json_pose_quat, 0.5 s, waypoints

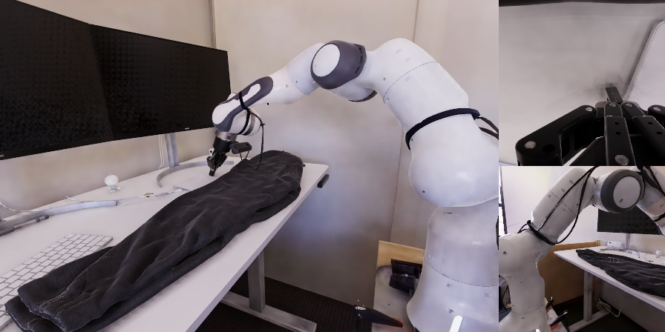R 769 -261 15, 39 11 -91, -7 99 9, 0. Camera 148 534 297, 47 -85 -25, -88 -47 -4
{"arm": {"position": [0.769, -0.261, 0.015], "rotation": [0.202, -0.026, 0.978, 0.050], "gripper": 0.000}}

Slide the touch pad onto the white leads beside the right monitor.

{"arm": {"position": [0.763, -0.235, 0.014], "rotation": [0.195, -0.026, 0.979, 0.051]}}
